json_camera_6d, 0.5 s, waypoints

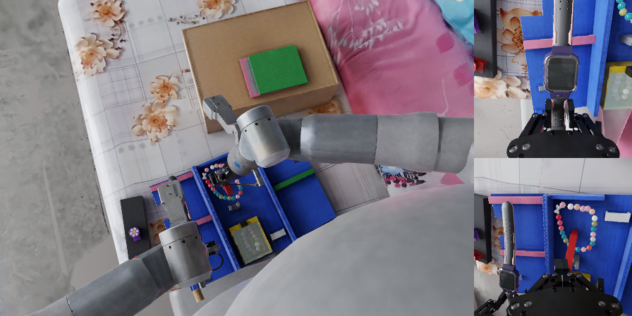R -28 48 934, -28 32 91, 88 -31 37, 0. L -81 199 914, -2 22 98, 93 -35 9, 19. Camera 1026, 0 -26 -96
{"right": {"position": [-0.028, 0.048, 0.934], "rotation": [-0.396, -0.898, 0.192, 0.875, -0.306, 0.375], "gripper": 0.000}, "left": {"position": [-0.081, 0.199, 0.914], "rotation": [-0.360, -0.913, 0.195, 0.933, -0.348, 0.093], "gripper": 0.019}}

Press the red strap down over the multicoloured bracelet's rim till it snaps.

{"right": {"position": [-0.009, 0.088, 0.942], "rotation": [-0.395, -0.897, 0.196, 0.877, -0.306, 0.371], "gripper": 0.000}, "left": {"position": [-0.081, 0.199, 0.914], "rotation": [-0.359, -0.913, 0.194, 0.933, -0.347, 0.093], "gripper": 0.000}}
